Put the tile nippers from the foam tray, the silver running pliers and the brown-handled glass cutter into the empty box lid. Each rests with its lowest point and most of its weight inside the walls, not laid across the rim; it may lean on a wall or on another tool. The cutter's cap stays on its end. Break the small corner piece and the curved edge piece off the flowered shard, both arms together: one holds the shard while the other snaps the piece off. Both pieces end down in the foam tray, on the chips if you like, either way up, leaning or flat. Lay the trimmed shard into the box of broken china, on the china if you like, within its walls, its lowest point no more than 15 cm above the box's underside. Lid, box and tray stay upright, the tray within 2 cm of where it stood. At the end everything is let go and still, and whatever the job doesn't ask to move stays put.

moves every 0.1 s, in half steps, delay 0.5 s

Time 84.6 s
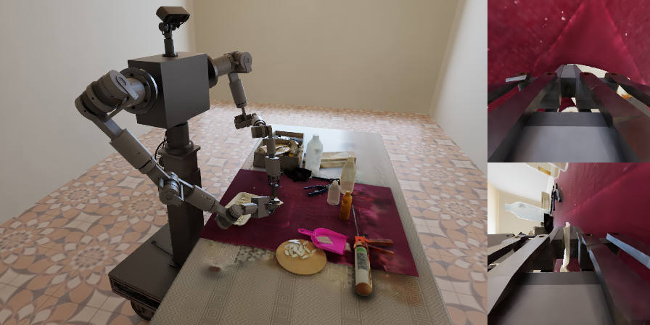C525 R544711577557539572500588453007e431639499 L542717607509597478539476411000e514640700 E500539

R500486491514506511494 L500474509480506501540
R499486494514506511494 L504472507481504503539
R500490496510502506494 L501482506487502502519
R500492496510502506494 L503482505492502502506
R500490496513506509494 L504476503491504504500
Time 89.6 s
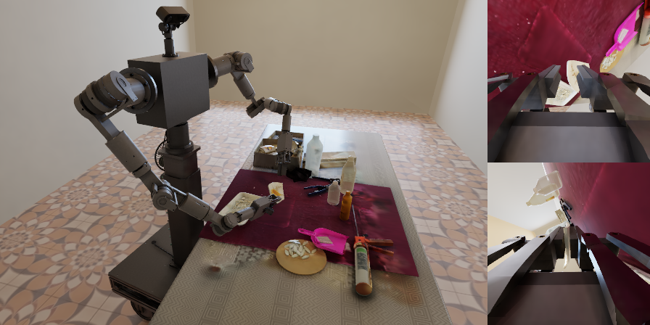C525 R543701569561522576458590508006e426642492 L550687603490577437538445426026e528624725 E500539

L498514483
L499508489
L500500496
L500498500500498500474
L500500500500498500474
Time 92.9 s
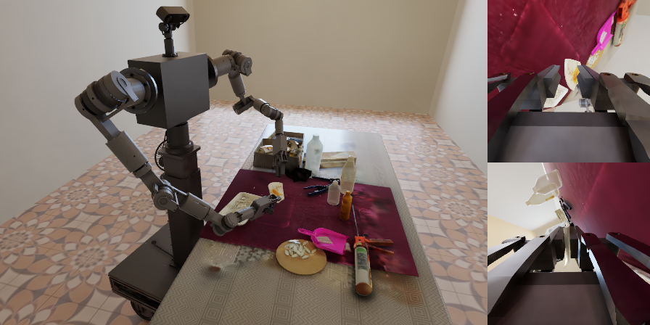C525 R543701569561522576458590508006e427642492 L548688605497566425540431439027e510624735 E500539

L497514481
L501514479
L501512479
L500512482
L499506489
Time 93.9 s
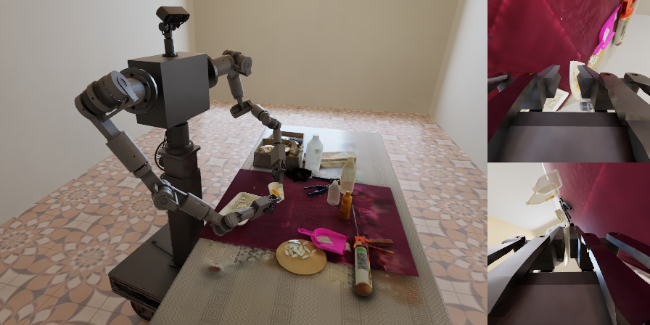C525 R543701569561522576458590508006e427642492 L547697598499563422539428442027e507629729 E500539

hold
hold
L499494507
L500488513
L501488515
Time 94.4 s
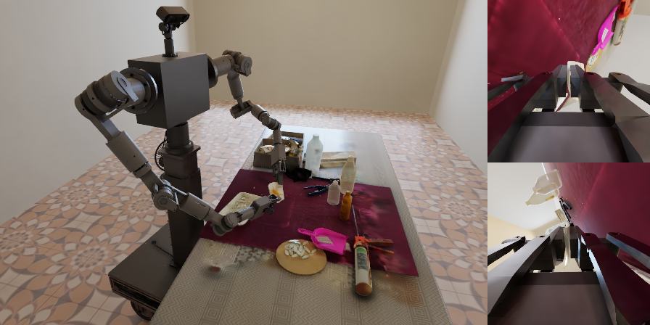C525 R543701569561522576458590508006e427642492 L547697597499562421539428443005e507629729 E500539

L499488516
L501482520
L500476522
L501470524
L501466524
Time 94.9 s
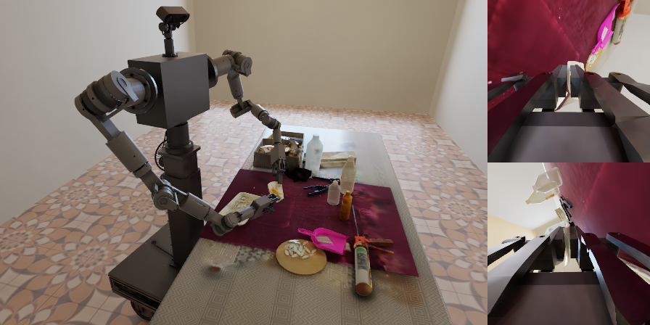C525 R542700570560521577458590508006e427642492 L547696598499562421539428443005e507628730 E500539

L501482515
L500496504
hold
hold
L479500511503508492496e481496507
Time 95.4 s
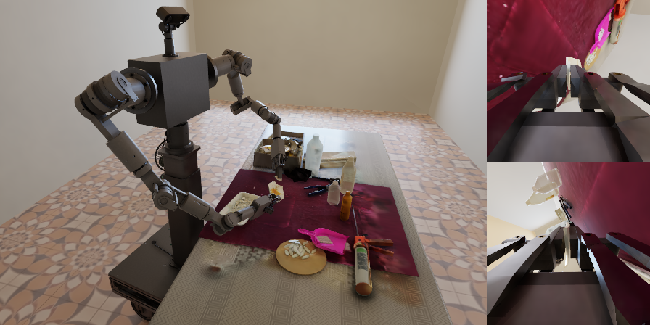C525 R543701570561522577457590508006e427642492 L547688604499562421538427443005e507625735 E500539

L445496530509520473496e450490521
L441494534510522470496e441486525
L470498520504510487496e469492514
L494500505
hold
hold
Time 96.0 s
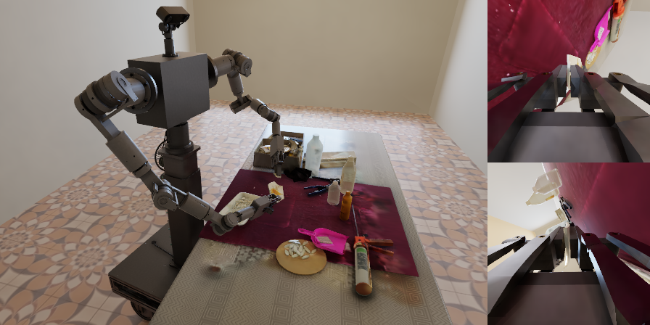C525 R543701569561522576457590509006e426642492 L543687607500564423527426438005e505623738 E500539

hold
L482520491503506496496e496512487
L431568465512522492496e485542452
L376610437521542487496e477570409
L352612415521552480496e475578383
L366586415517550480496e474564386
L412548441511536486496e484540419
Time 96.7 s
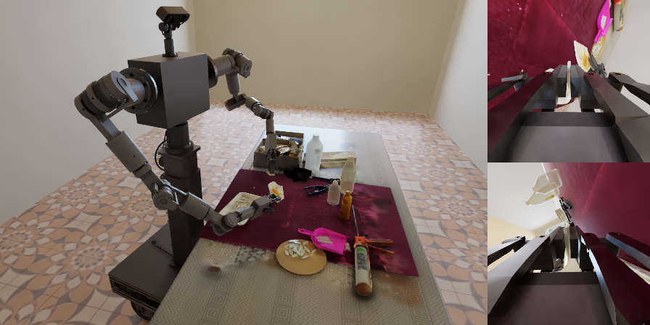C525 R543701570561522576457590508006e427642492 L537688610499566425519426435005e498623738 E500539

L467514474504514494496e494514465
L496500496
hold
hold
hold
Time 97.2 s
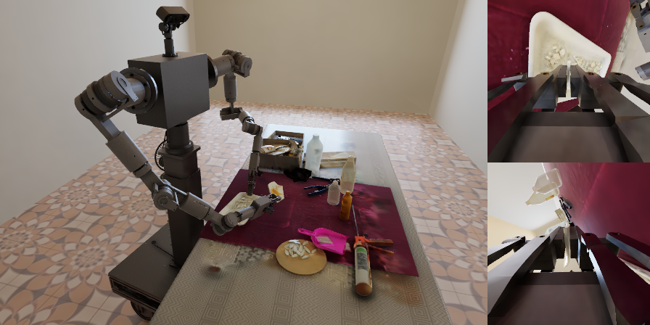C525 R543701570561522577457590508006e427642492 L507712594484578440482438424005e493637718 E500539

L504506500
L507512501
L510514502
L510512502
L505506502500498500518
L500502500500498500518
L500500500500500500516
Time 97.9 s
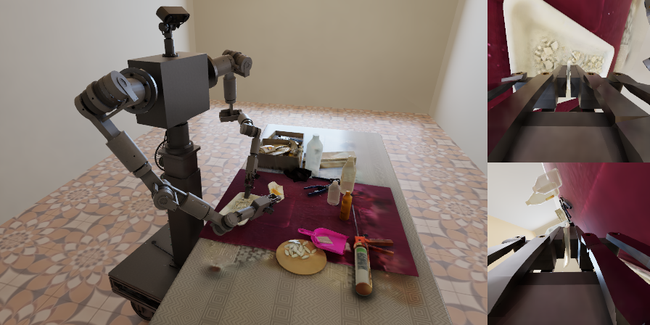C525 R543701570561522577457590508006e427642492 L505714591483579441479439424005e492639714 E500539

hold
hold
hold
hold
L502480508
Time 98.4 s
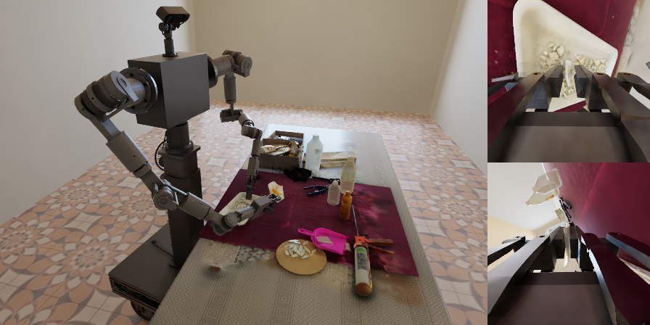C525 R543701570561522577457590508006e427642492 L507716592484579441478439424021e493639714 E500539

L504460516
L512458514501492502524
L519462511504484504524
L526466507507474505518
L530468501508468507500
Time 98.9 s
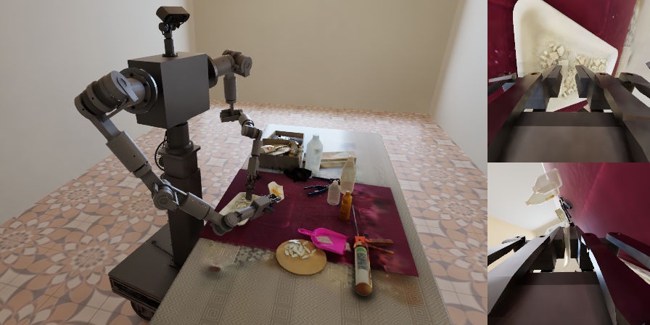C525 R543701570561522577457590508006e427642492 L507714592484579441478439424021e492639714 E500539

L529470499506466508500
L531468500506466508500
L530468501509466509500
L531468500509466509500
L530468498508466507500
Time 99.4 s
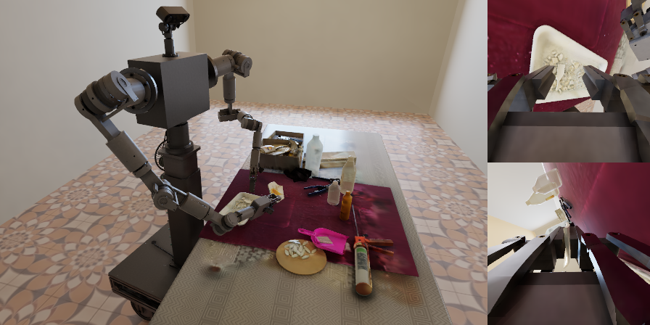C525 R543701570561522577457590508006e427642492 L512705595491581443496442419044e488639713 E500539

L530468498508466507500
L530468498506466508500e513512460
L533468499506466508500e529510463
L534468501508468507500
L533466499508468507500
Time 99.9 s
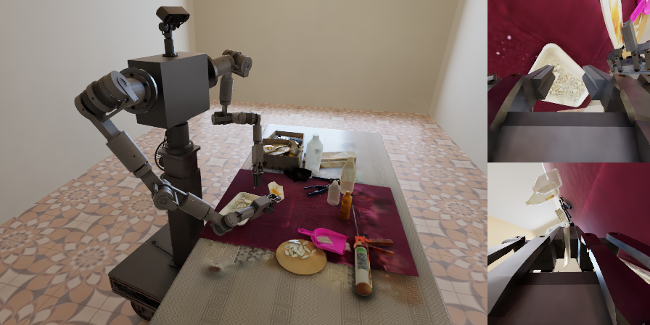C525 R543701570561522577457590508006e427642492 L520698596501585447525449418044e481642704 E500539

L530466498508466507500e531510442
L532468497508466507500e544508445
L526474498505476506500e548504462
L519480497504484504500
L509490500502490504500e526500489
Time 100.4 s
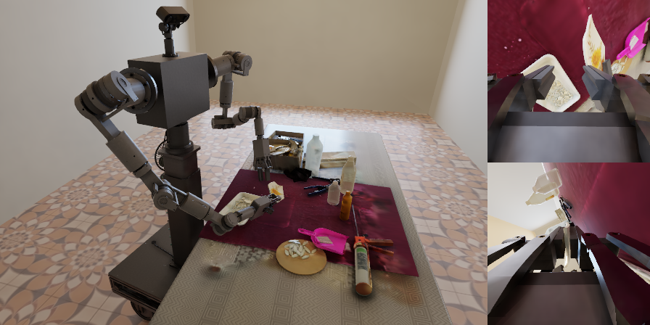C525 R543701570561522577457590508006e427642492 L529689596511590457557459429044e483645690 E500539

L503496496e520500508
hold
hold
hold
L500504500495500494484
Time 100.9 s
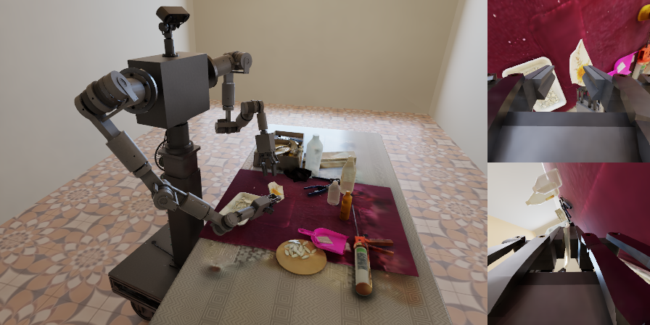C525 R543701570561522576457590508006e427642492 L535683595515592463573465441044e488647679 E500539

L500508500489498487484
L496516500482492482489e330468514
L496520500478490480500
L494522505478492478500
L495520503477494476500e440454620
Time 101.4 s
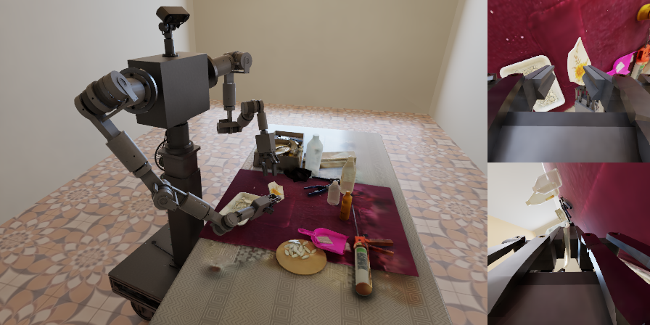C525 R543701570561522576457590508006e426642492 L535683595516591463572464441042e487646680 E500539

L496522504481496480500e471460607
L497520504487498482500
L504518496492498488500
L507518487496500496500e528504524
L511516486e550514524
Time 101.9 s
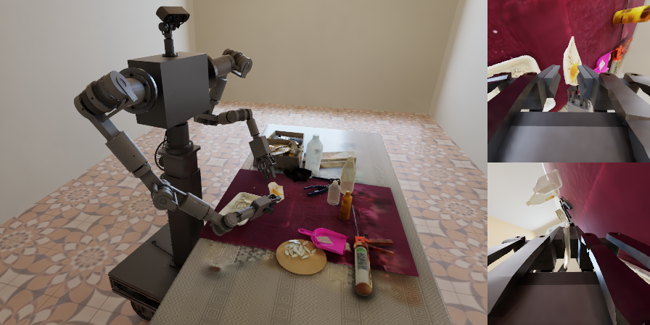C525 R543701569561522576457590508006e426642492 L535687594537576446565438457027e455638692 E500539

L512516487
L506508490
Le514502506
L500498500500500500473e511500508
L501498502502500499473
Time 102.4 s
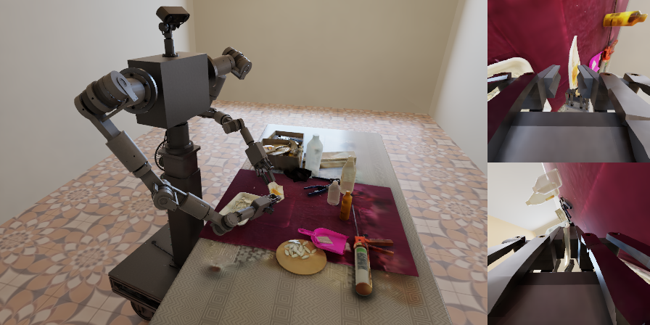C525 R543701570561522576457590508006e426642492 L536692593543569442561430462027e452633705 E500539

L500500500500500500484
hold
hold
hold
L496494506
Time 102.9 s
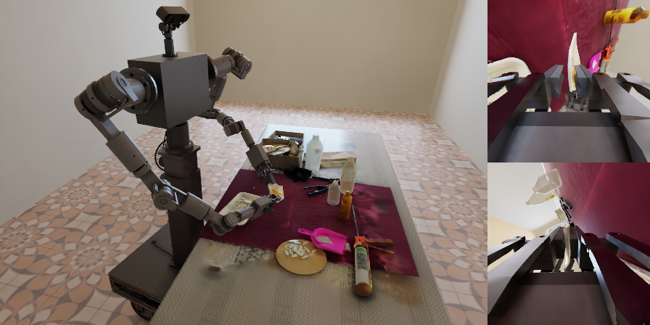C525 R543701570561522576458590508006e427642492 L537693591543568441560430463011e457635706 E500539

L494488510
L490486512e522496531
L490486512e531496536
L490480516
L488474517
L488468515
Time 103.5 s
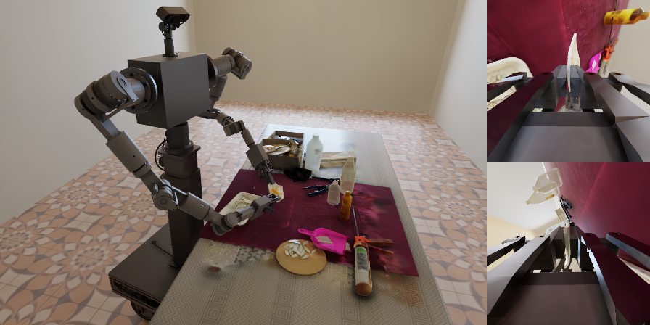C525 R542700570560521577458590508006e426642492 L536692592543568441560430463005e457635708 E500539

L488466515e516492528
L492480511e521496523
L498496505
hold
hold
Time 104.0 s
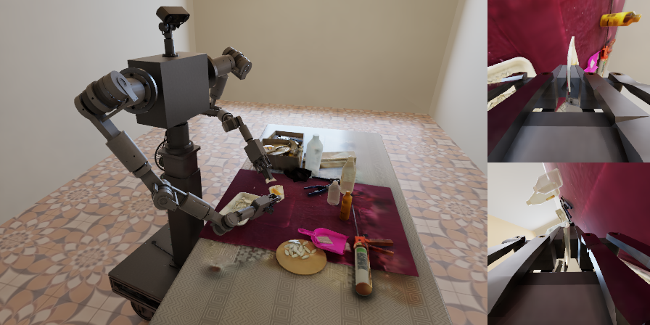C525 R543701569561522576458590508006e427642492 L534686596544568441560429462005e459633713 E500539

hold
L479520481505506502496e505508484
L427570445519524506496e531532451
L376612413533546508496e560550419
L361624415542558504496e576554397
L387604440542556499496e573542399
L436562470530538496496e549524428
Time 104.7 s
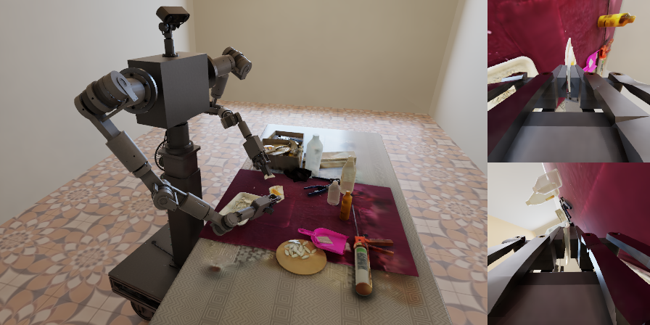C525 R543701569561522576458590508006e427642492 L532685597543569442559430460005e463633715 E500539

L479520488511514499496e521508471
L496502497
hold
hold
hold
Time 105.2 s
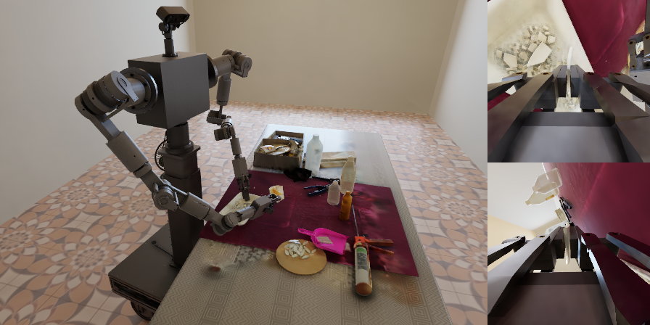C525 R543701570561522577458590508006e427642492 L503713580518588456533452418005e475643696 E500539

L498506501
L498512501
L496516502
L496514502e533502508
L498508501500500500518e532502506
L504502500499502498518
L500498500500500500516
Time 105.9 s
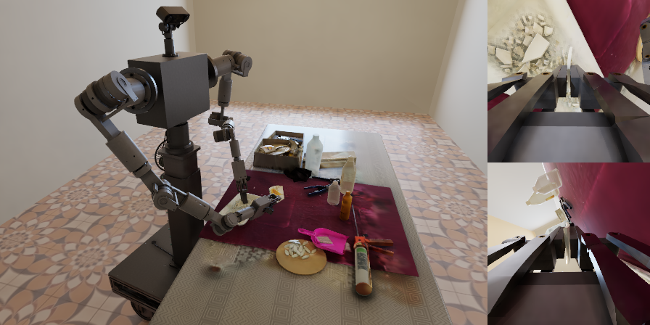C525 R543701569561522576458590508006e427642492 L502714580517588456532453417005e479644693 E500539

L500498500500500500505
hold
hold
hold
L496482506
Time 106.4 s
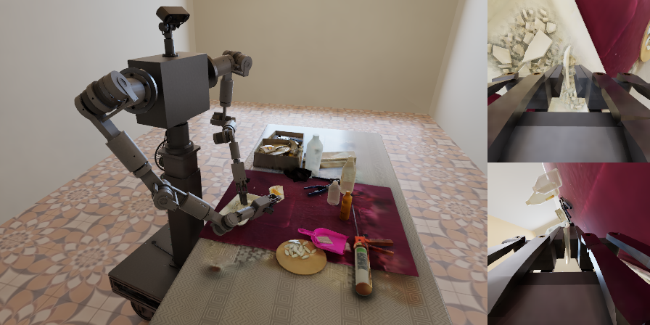C525 R543701570561522576458590508006e427642492 L502716580517588456532453418021e482644694 E500539

L495464512
L500450509
L506444504e521502494
L517428494500500500525e533506477
L530412487500500500525
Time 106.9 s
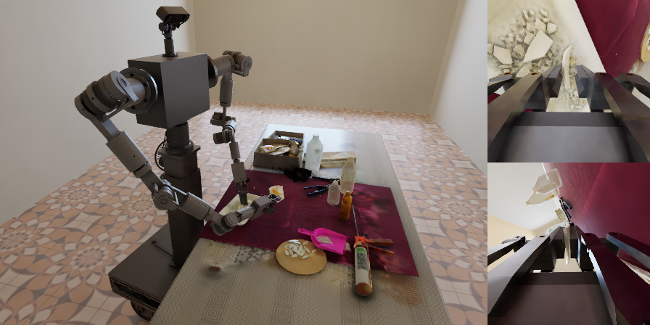C525 R543701570561522576458590508006e427642492 L501715581517588456532453418021e482644694 E500539

L532406484500500500518
L529406481
L521428485
L516448487e538502461
L508474494e533500481
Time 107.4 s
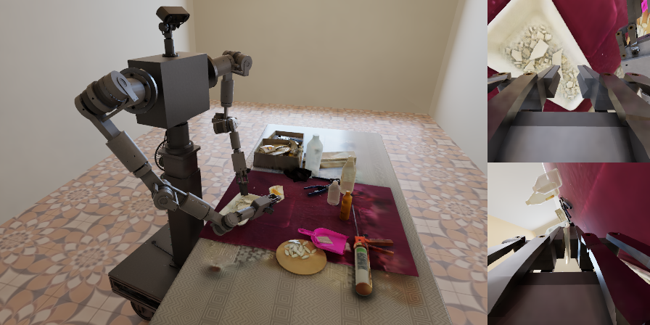C525 R543701570561522577458590508006e427642492 L503701582517589457532454417035e485645691 E500539

L505490497
hold
hold
hold
hold
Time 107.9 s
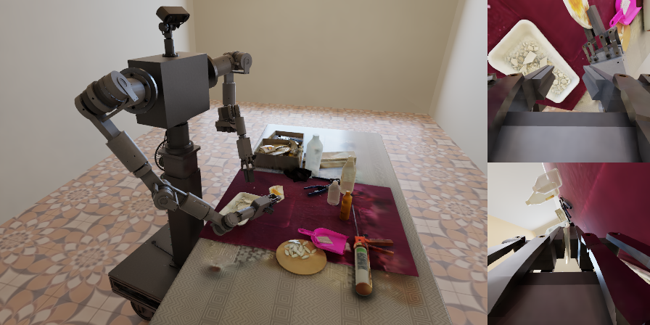C525 R543701570561522577458590508006e427642492 L509682578517588457532453418045e490646679 E500539

R498496501498498501494e500500496
R499488503496494500494e499500489
R501478506494490496494e503500483
R499472507488488495494e504500476
R496466506484486495494e503500470
R495466503481484494494e504500462
R496468497477486494494e506498459
R497468490473488491494e504498455
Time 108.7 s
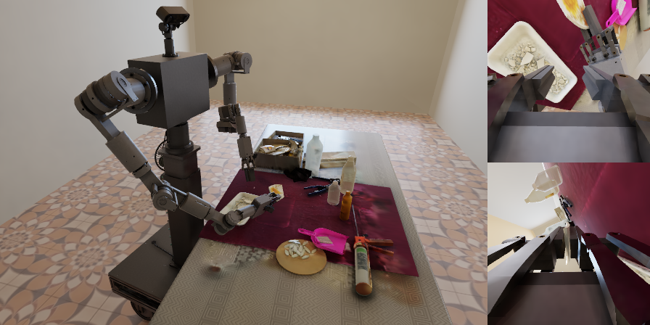C525 R543698570559523578458590506006e427642491 L510681577517588456532453418045e492646678 E500539

R497470481470490490494e505496453
R501470475470494490494e505494453
R505470470469498487494e504494453
R508468467470500486494e503494456
R509464464474502484494e502492459
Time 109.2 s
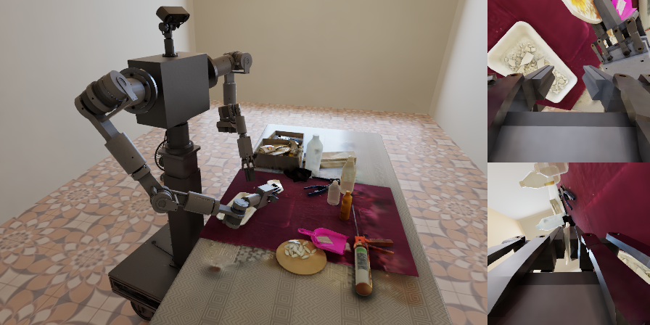C525 R542688571549534580463592483006e428641481 L510681577517588456532453418045e492646678 E500539

R510462466479506484494e500494460
R510464470481506485494e501494466
R510466475486504485494e502494472
R508472480490504489494e501494479
R505484488495502494494e501496488
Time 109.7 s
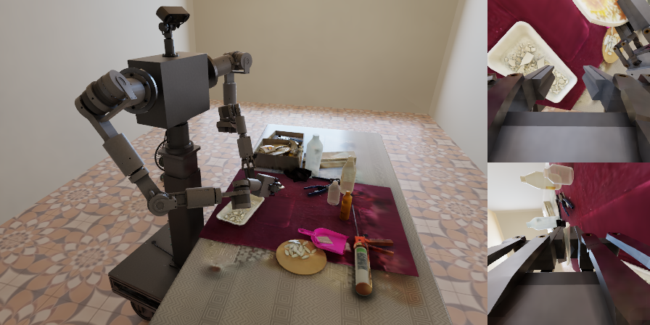C525 R543681565551548571472588462006e429640470 L510681577517588456532453418045e492646678 E500539

R503492496e500498496
hold
hold
hold
hold
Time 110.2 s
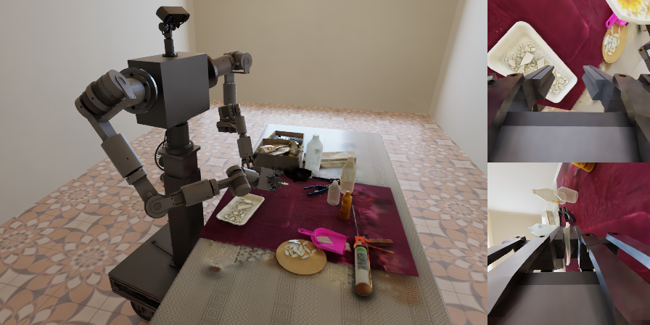C525 R545672558560550563480585451006e429639463 L510681577517588456532453418045e492646678 E500539

B501505506
B502510511
B502514516
B503518518
B503519520
B503520521
B503520521
B504520521
B504520521
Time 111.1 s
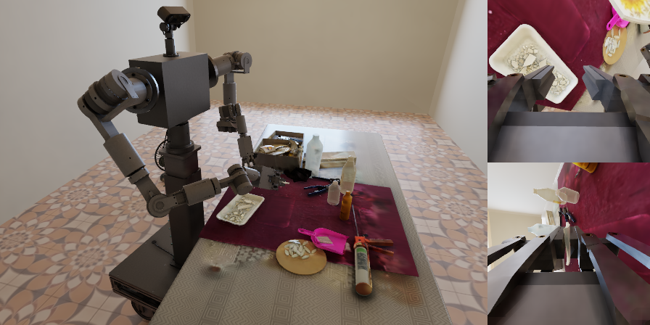C525 R547672561559550563481585451006e432639465 L511681581518588456533453418045e492646681 E500539

B504520521
B503520521
B503520521
B503520522
B503520522
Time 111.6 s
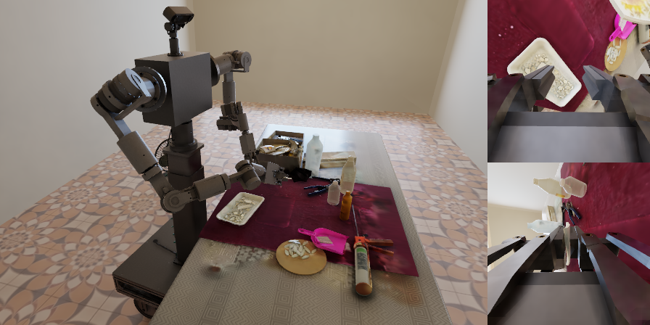C525 R551672572557550565483585450006e441639470 L514681590520588457536453420045e491646689 E500539

B503520521
B503520521
B503520521
B504520521
B504520522
